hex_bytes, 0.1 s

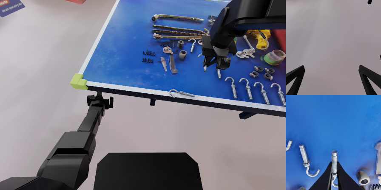R 240 359 343, -3 100 -2, -98 -3 18, 9. L -257 696 386, -11 55 83, 98 18 1, 99. Base. Camera 407, 0 87 50, 100 0 0

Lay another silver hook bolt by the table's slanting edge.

7CD7E68277FF7EC7D3FFF80080080080080080002A800800800
